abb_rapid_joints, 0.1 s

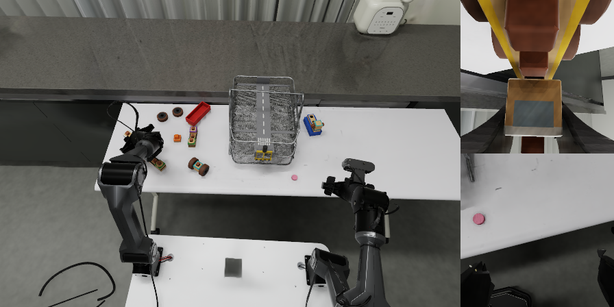R joints -13 50 -44 1 56 -1, 214 -340 202, 54 -12 -83, -20 -98 1, 87. L joints 1 112 -65 80 43 64, 443 437 109, 47 69 -56, -82 57 1, 31. Camera -130 -2 938, 52 3 -85, 5 -100 -1
T_ROB_R: MoveAbsJ [-12.9,49.9,-44.3,1.0,55.5,-1.1], vmax, fine, tool0;
T_ROB_R: g_MoveTo 87.3;
T_ROB_L: MoveAbsJ [0.5,112.1,-65.4,80.3,43.2,64.1], vmax, fine, tool0;
T_ROB_L: g_MoveTo 31.1;

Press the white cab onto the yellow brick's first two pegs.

T_ROB_R: g_MoveTo 87.9;
T_ROB_L: MoveAbsJ [0.5,112.6,-65.3,81.3,43.4,62.9], vmax, fine, tool0;
T_ROB_L: g_MoveTo 17.2;
